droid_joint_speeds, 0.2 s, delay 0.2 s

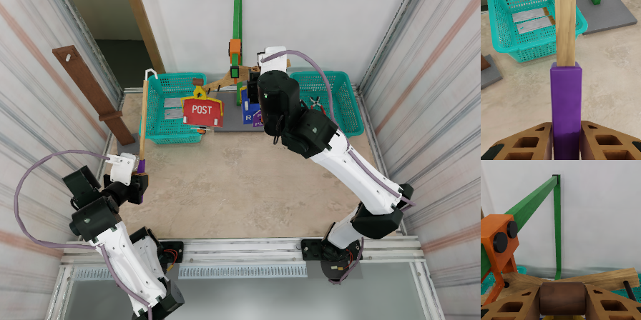R joints 55 88 112 -34 49 7, 333 -63 501, 99 8 -11, 8 -100 2, 28. L joints 35 33 60 -76 39 36, 167 292 269, 78 -21 -59, -27 -96 0, 16. Camera -172 -3 950, 49 0 -87, -1 -100 -1

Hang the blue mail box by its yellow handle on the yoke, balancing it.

[-0.06, 0.03, 0.03, 0.02, -0.05, -0.01, 0.87, 0.00, 0.00, 0.00, 0.00, 0.00, 0.00, 1.00]
